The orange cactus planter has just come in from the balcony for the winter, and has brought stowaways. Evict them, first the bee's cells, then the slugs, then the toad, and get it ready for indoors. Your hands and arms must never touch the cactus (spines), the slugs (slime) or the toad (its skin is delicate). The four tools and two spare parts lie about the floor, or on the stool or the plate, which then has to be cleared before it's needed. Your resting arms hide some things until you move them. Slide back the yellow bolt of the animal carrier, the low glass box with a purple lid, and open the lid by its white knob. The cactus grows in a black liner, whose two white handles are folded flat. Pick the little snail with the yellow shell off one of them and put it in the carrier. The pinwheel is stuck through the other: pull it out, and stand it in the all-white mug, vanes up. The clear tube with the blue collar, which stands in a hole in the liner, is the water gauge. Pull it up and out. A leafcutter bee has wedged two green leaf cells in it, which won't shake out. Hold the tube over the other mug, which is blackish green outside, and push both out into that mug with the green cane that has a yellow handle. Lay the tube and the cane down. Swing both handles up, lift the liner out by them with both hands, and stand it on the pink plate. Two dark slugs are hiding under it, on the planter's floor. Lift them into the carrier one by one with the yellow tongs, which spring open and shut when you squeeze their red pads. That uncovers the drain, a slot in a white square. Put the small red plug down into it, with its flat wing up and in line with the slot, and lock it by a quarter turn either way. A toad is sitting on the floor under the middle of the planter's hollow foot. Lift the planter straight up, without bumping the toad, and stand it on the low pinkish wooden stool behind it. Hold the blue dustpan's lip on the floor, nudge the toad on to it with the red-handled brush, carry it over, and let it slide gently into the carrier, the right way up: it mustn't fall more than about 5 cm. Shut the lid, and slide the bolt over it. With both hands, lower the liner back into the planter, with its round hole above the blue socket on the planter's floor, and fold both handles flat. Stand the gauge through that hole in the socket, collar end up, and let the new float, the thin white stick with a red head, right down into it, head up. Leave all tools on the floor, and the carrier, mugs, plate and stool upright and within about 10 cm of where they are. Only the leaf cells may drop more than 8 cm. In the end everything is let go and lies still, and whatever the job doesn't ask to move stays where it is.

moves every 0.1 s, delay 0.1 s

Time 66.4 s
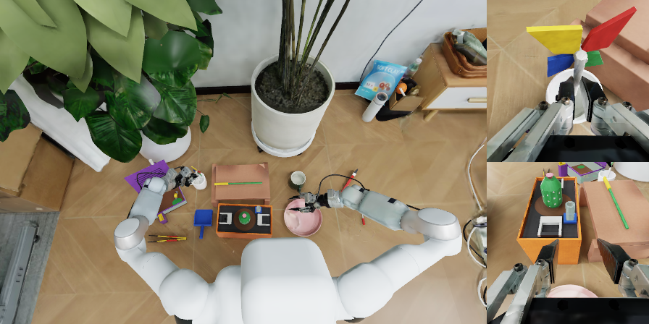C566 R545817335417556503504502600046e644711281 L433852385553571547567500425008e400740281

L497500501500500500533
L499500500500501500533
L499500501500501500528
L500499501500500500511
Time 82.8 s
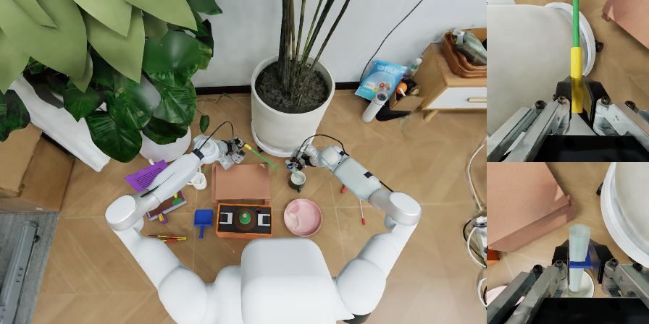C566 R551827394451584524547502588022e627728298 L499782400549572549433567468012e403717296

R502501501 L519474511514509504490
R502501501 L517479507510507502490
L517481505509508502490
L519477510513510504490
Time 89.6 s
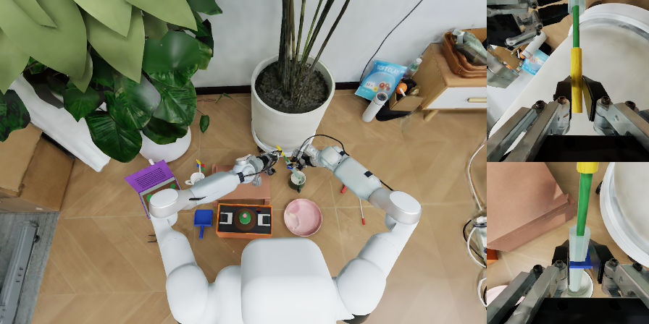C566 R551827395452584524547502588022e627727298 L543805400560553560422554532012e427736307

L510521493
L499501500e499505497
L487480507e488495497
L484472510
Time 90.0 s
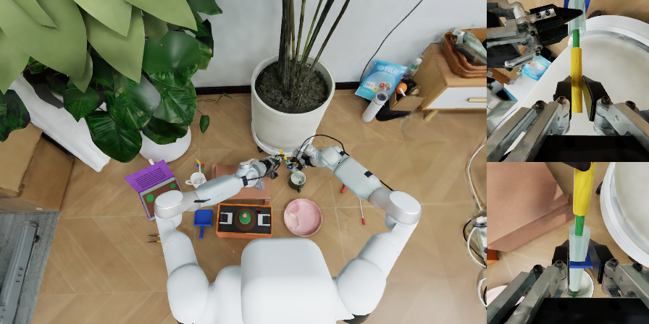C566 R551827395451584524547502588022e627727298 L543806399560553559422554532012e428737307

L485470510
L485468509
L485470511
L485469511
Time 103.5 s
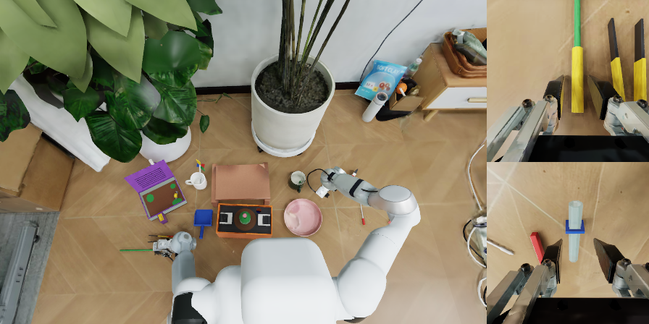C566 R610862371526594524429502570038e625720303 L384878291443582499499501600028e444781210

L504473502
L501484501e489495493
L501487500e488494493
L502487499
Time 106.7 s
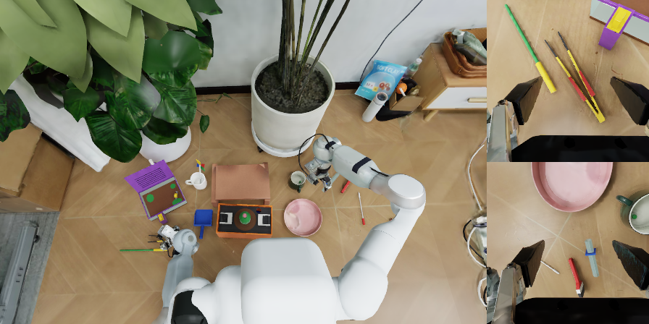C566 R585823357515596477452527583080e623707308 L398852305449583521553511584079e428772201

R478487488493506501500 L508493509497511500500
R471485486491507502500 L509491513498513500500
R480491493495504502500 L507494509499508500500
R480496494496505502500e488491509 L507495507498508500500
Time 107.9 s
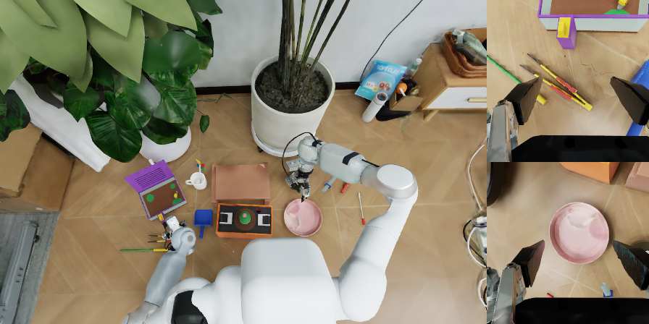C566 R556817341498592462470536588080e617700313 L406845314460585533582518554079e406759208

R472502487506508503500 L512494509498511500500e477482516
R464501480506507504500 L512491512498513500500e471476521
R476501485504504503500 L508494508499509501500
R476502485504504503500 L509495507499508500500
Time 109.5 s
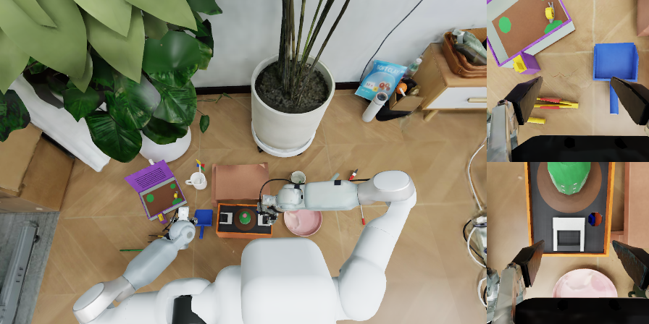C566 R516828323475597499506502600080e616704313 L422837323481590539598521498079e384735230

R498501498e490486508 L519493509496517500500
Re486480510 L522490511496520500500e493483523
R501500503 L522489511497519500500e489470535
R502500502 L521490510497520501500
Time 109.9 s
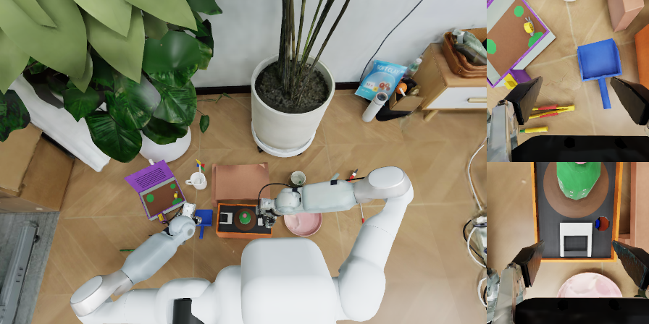C566 R516828322475597499506502600080e612701316 L430834326491592537594520472079e382729238

Re489485507 L522491510496520501500
Re484480509 L521492509496520501500
R501500502 L520491510496520501500
L519491509496520502500
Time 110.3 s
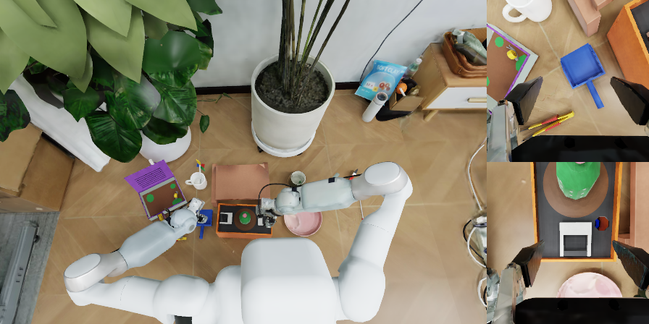C566 R516828323475597499506502600080e609696318 L440831329502594533582517446079e381716253

Re486485506 L521491509496521502500
Re482480508 L521493506496520501500
R502500502 L520493505497519501500
R502500501 L521495502497520501500
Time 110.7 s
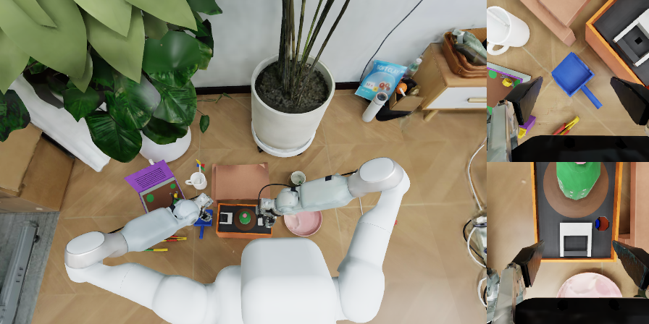C566 R516828322475597499506502600080e604691320 L449828331510596526563514424079e383706268

R500500501e487488505 L522495501496520501500
Re484485506 L522496498496519501500e515480531
R501500502 L522496498497519501500e517478532
L521498493496520501500
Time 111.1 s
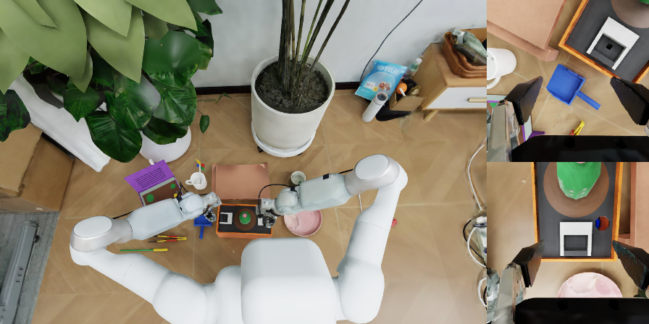C566 R516828322475597499506502600080e601688321 L459827330516597516539509408079e388700278

L520499492496520501500
Re487490504 L519499493497518500500
Re485488504 L516500494497515500500e521481526
R501500502 L512500495498512501500e522480525
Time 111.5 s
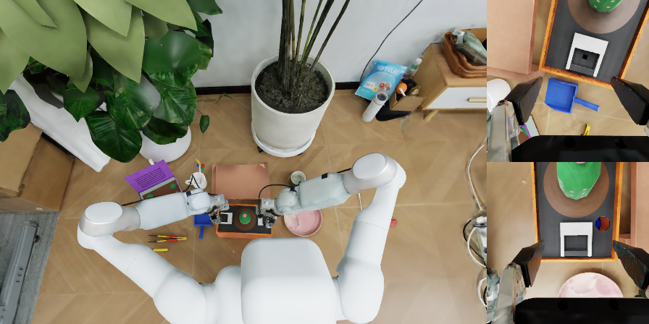C566 R515828322475597499506502600080e599686321 L467827326519598507514504401079e394694287

L504499499499507501500
L504500499499505501500
L505500499499506501500
Re492494502 L508499498499507500500e516486515
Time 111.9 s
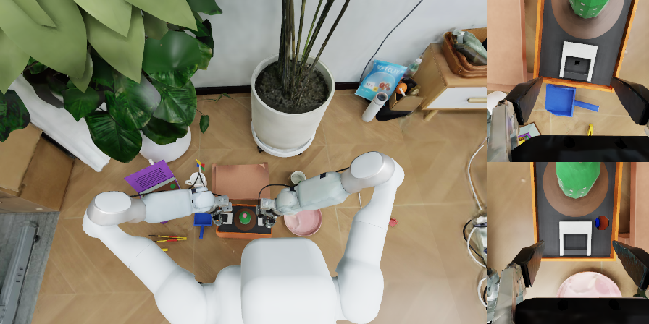C566 R516828322475597499506502600080e597684322 L470827325518598503504502400079e400690294

Re491493502 L506499499499506500500e517484515
L503499500500506501500
L504500499499506501500
L505500499499504500500
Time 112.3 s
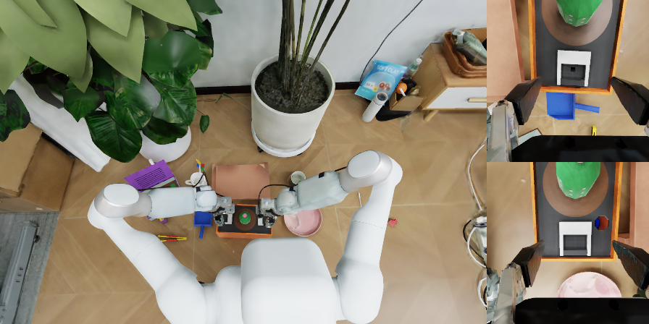C566 R516828322475597499506502600080e595683322 L472827323519598499496500400079e404686298

L503499502
L500499502e506494504
L500499502e506494504
L499499503
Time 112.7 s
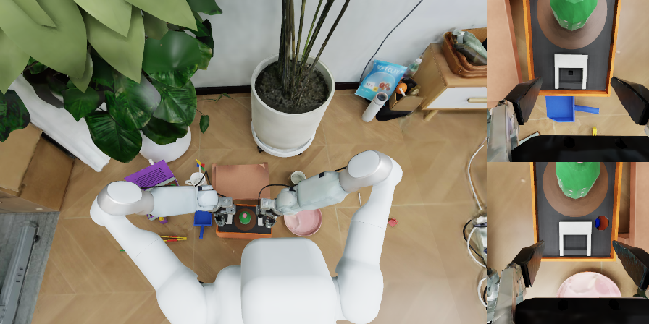C566 R516828322475597499506502600080e595683322 L473827323519598499495500400079e406685299

L500500502
L500500502
L500499502
L500499502
L500499502
L500499502
L500499502
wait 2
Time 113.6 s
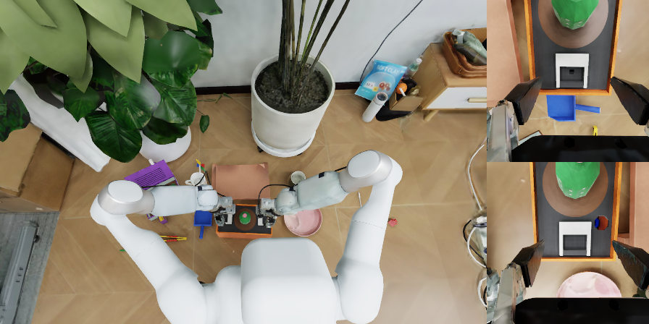C566 R516828323475597499506502600080e594685323 L472826324519598499495500400079e407686300

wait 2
R497515500 L503515500
R493529501 L506530500
R493530499 L506530498
R494527499 L506526498
R494526500e498530503 L507526500
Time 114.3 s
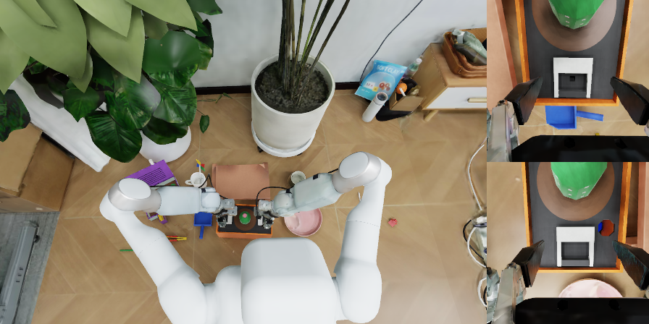C566 R513838323475597500506502600080e591692325 L474837324519598499494500400079e410692304

R494523499e501528501 L505523498
R495517499 L503518499
R497509500 L502509500e507504505
R498503499 L502503500e505500504
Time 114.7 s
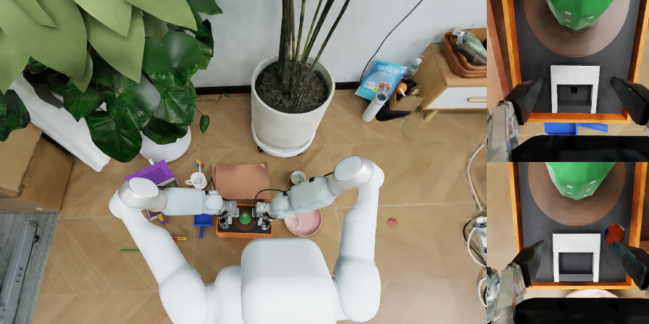C566 R512845323475597499506502600080e590699325 L476844324519598499495500400079e413697307

R499500500500500500460 L500500500500501500460
R499500500500500500460 L499500501500501500460
R499500499500500500460 L499500500500500500460
R499500500500500500460 L500501499500500500460
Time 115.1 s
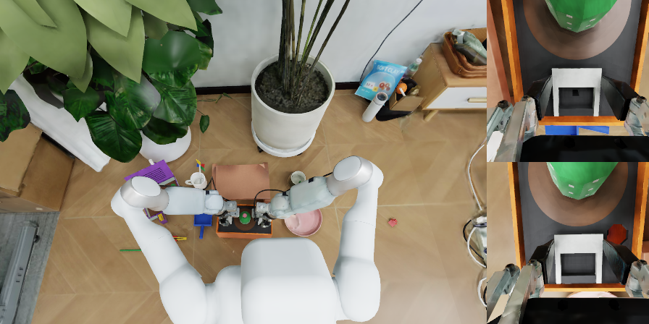C566 R511845323475597499506502600056e590700325 L476844324519598499494500400056e414697307

R499500500500500500460 L500501499500500500460
R499500500500500500460 L500500499500500500460
R499497500500500507490 L500497499500500493490
R499494500501500515490 L500495499499500486490
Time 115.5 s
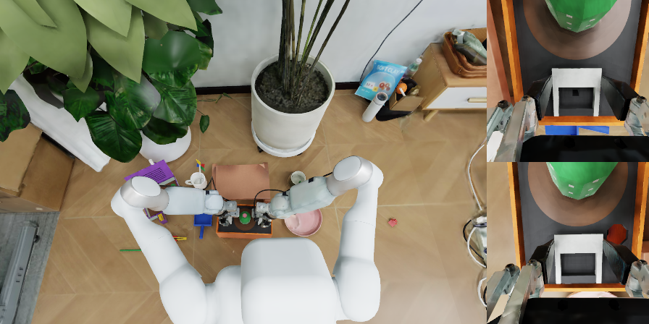C566 R511845323472596499506503600056e593700324 L476843324522597499494500400056e411697305

R500493500501500518490e542508484 L499494499499500483490
R501493500501500518490 L499493499499500483490
R501493499501501518490 L498493498498500482490
R502493499501501518490 L498494499498500482490e477515478
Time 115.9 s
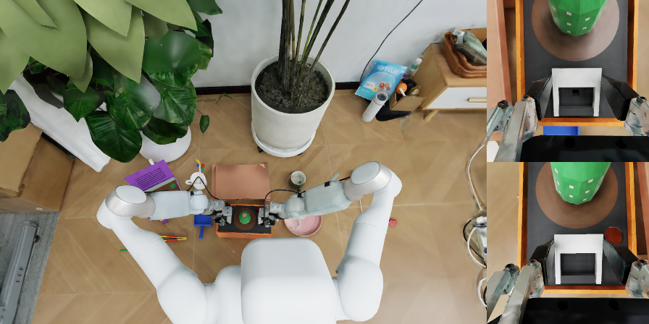C566 R511841323448586501505502600056e606703319 L475841325546589498493501400056e403699298

R503493499501500517490 L498495498498499483490e480518479
R504494500501500517490 L499494499498499483490
R504494501501501517490 L498494500499499482490
R504494500502501517490 L497495500499499482490
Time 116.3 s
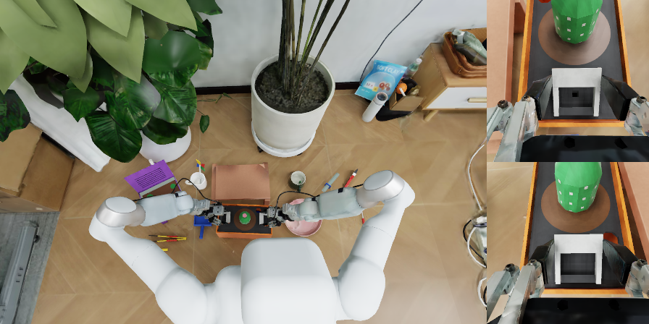C566 R513837323429570501505503600056e616710312 L475838324566575496493501400056e397705291

R504495500502500518490e520526480 L496495499498500483490
R504495501501500518490e519531478 L496496500498500483490
R504495502501501518490 L495496501499500483490e496534486
R505495502501501517490 L495498500499500483490e497539484
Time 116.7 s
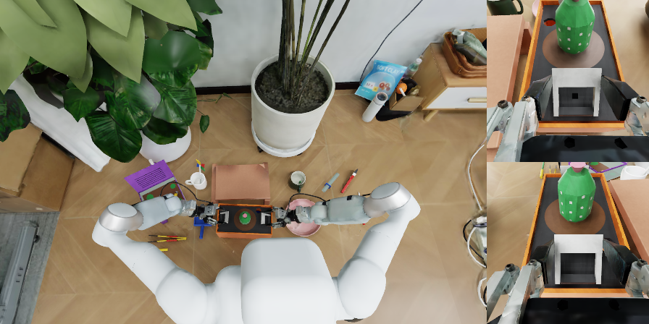C566 R515834322413550502504502600056e623721304 L473836324583556495493501400056e395716287

R505496501502500517490e509536477 L496496501499499482490
R505497502502500517490e523555446 L495498501499499482490
R503498502501501511490 L497499501500499489490e498544467
R503499504500502504490e508517479 L498499502500498495490e499520483
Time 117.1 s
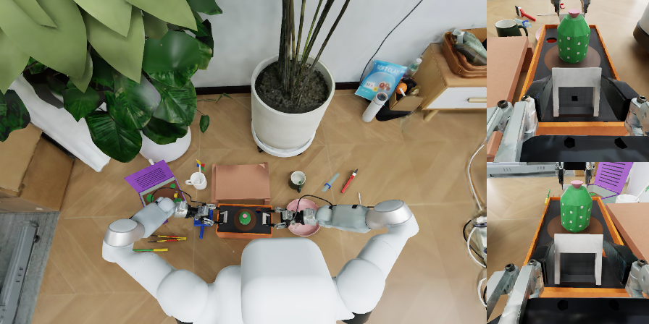C566 R517832322405531502503502600056e628733295 L472836324593537494493501400056e394731278

R501499504 L500498502
R501499503 L500499502
R500499502
R500499502
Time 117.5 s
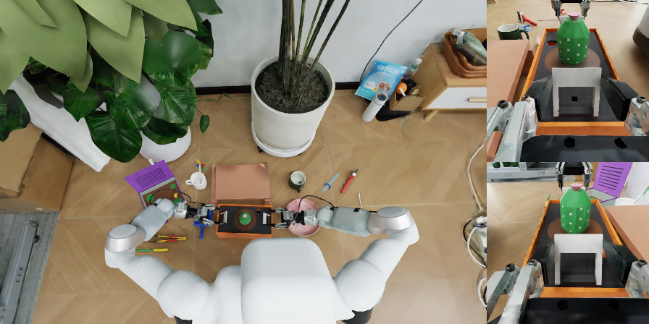C566 R517832322405531502503502600056e629736291 L472836324593536495494501400056e394735275

R501499502
R501499502
R500499502
R500499502
R500499502
R500499502
R500499502
R500499502
R501499502
R501499502
R500499501500501501515 L500500500500500500515
R500500501500501501515 L500500500500500500515
R500500501500500500513 L500500499500501500513
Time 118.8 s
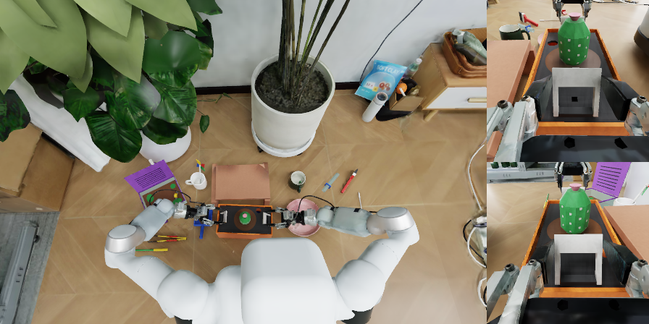C566 R517831323405530504505502600065e629736290 L472835325593536496495501400064e394735275

R501501498500499499506 L500501497500501501506
R500501497
R500501496
R500501496
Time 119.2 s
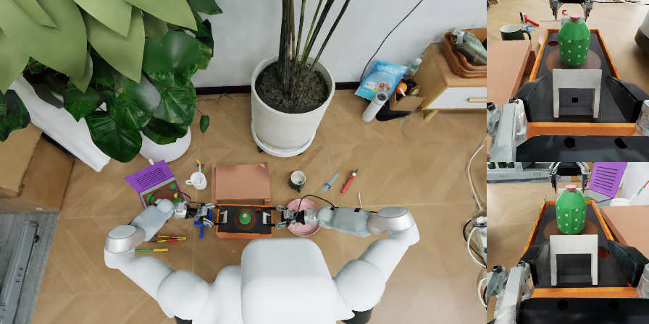C566 R517832324405530505505502600070e630735290 L472835324593536496495501400069e393734275

R499501496
R500502495499498492500 L500501499501501508500
R500503495499498483500 L500502500501501515500
R498497497499499481500 L503496501502500517500
R495495495499498482500e512479496 L505496498502501517500e486480487
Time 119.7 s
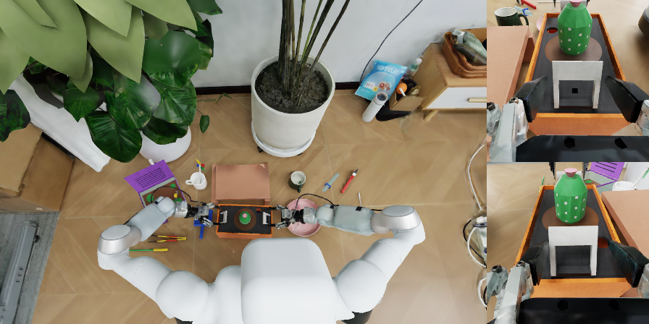C566 R518835324413549505506502600070e633730291 L470837325584554496495501400069e390728273

R496496494499498482500e508484497 L505496497501501517500e489484487
R495495496499499482500 L507495500502500517500
R495495496498498482500 L507495500502501517500
R495496495498498481500 L506495499502501517500
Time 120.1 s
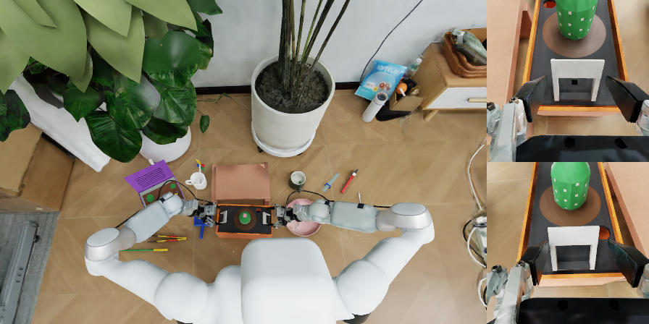C566 R518836324430572503507502600070e634723292 L470837324567575497495500400069e387721270

R496497496499498481500 L505497499502501517500
R495497495499497482500 L505498498501501517500
R496498496498498481500 L505498498501501517500
R496499496498498481500e476498526 L506498498501502517500
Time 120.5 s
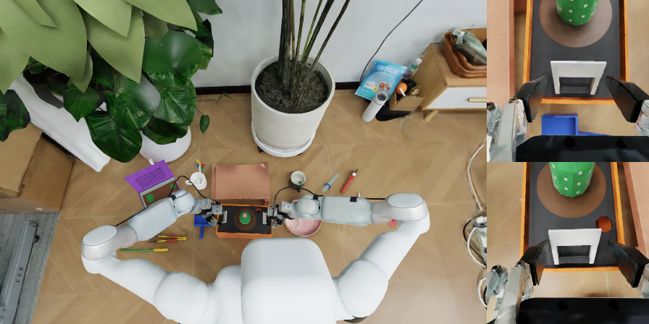C566 R518838323454589501508503600070e628719300 L469837325544590498496500400069e387718273

R494498497499498481500e470497529 L505498498501502518500
R496499498499498481500 L505499499502502518500
R496498499499498481500 L506499499502502517500e516504525
R500500500499498480500e414438556 L505500498501501518500
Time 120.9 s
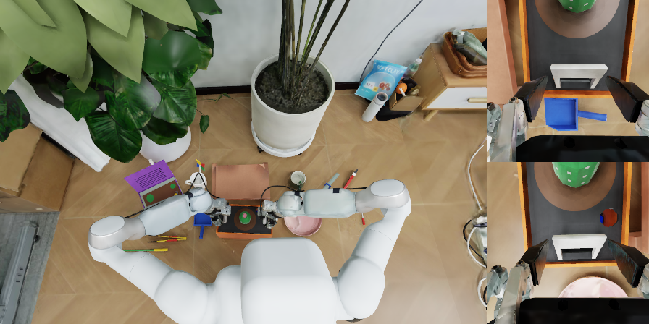C566 R516838321479598498509505599070e613713313 L469837324518598499495500400069e395713286

R505501506501497486500e436451536 L505499498501501518500
R506501507502497495500 L497499500502503520500
R506502503 L485500502502502515500
R503501500e495494502 L486500503501502507500e524478516
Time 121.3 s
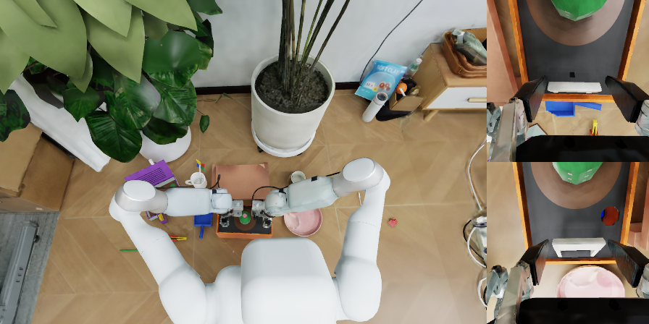C566 R517838323490599498507502600070e596701324 L472836324497600501494501400069e412698306

R502501499500499499460e494494502 L494502500499500501460e505495503
R502501499500499499460 L500500502500501500460
R501501499500499500460 L500500502500500500460
R501501500500499500460 L500500500500500500460
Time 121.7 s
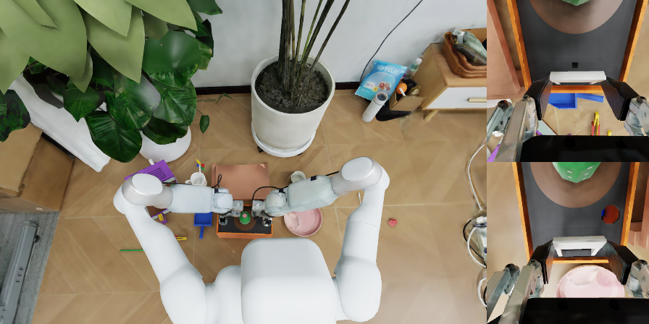C566 R517838323490599499507502600056e595700324 L470836324497600500494500400056e416694309

R501501500500499500460 L500500500500500500460
R501500500500500499460 L500500500500500500460
R503499499500500507490 L498499501500500492490
R505498499501499516490 L496498501499500485490
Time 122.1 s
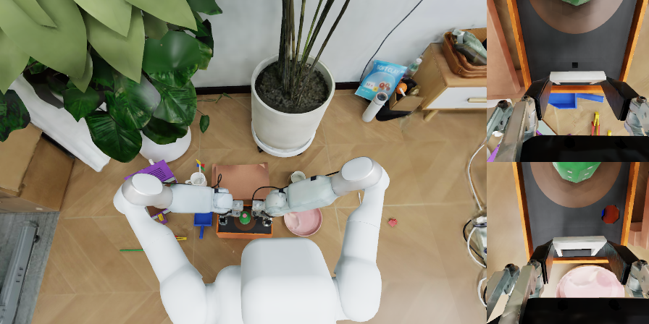C566 R517838323487599499507502600056e598699322 L470836324500600500494500400056e413693306

R507498499501500520490e538492483 L495498501499500481490e471491476
R508498498501500519490e536496481 L495498501499500481490e472495476
R509498499501500518490 L494498501499500481490
R509499499501500518490 L494498501499500481490
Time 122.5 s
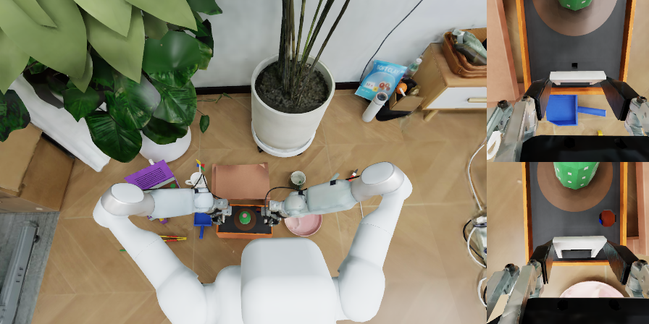C566 R519836323459591500506502600056e612699315 L468835325528596499494501400056e403692297

R508500498501500519490 L493499500498500481490
R508500498501500519490 L493500500498500481490
R506494498500500510490 L495493500499499489490
R504487498 L497486499499499497490
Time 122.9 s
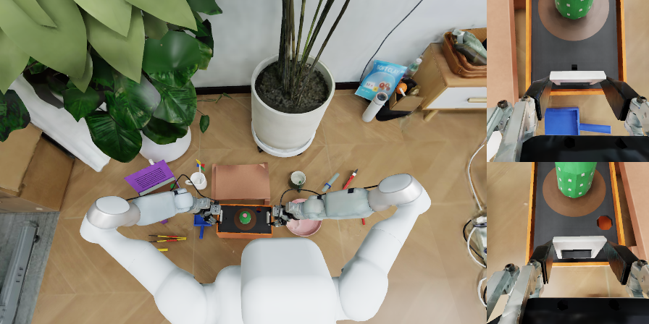C566 R521834322439579501506503600056e624702307 L466835324550587497493501400056e395694288

R502476501e515488487 L499476502
R502470501e518486483 L499470501e487489480
R501465501 L498466501e485489475
R501462501 L499463502
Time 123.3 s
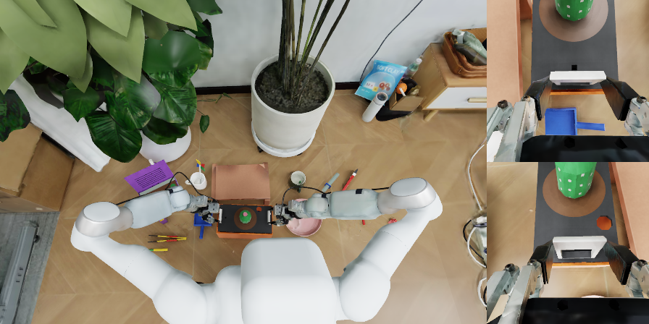C566 R521823322439579501506503600056e629697302 L466823324550587497493500400056e391691282

R502461501 L499462502
R502461501 L498462502
R501477500e511492486 L498477501
R501493501e506500493 L498493501e496501492
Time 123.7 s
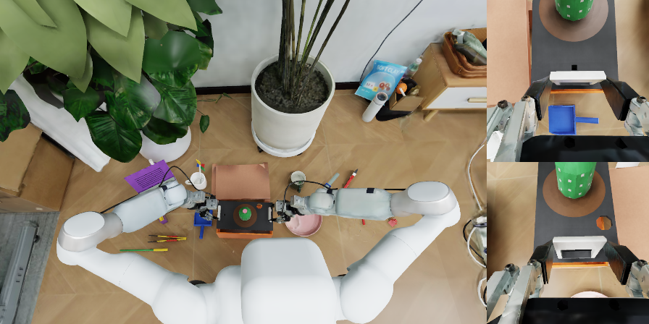C566 R521809323439579501506503600056e634690297 L466810325550587497493501400056e387687274

R501501499 L498501499e498504497
R502501499
R502501499
R502501499
